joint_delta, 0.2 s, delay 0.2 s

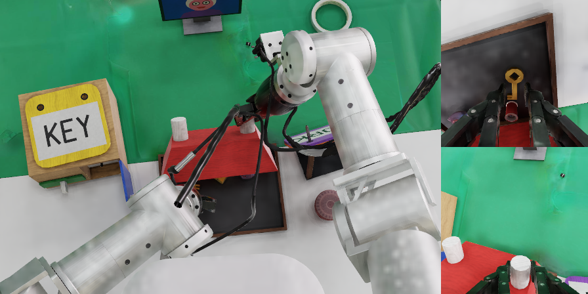R joints 71 6 -117 38 41 -81 88, 500 -92 137, 6 29 -96, 19 -94 -27, 31. L joints -50 -13 158 -76 -26 70 46, 371 38 35, 23 -7 -97, 27 96 0, 28. Camera 139 1 1314, 25 -3 -97, -11 -99 0

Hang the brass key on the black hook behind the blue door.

R500500500500500500500469 L514517474535515485527501
